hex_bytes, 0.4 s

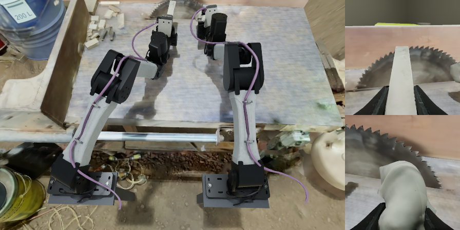R 144 659 761, -19 28 94, 98 0 19, 33. L -15 619 712, 17 -7 98, 99 0 -17, 23. Camera 726, 0 91 41, 100 0 0

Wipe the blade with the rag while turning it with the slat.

7AF8818AA7B478C82AFFF7E07E38778098007FFFFB
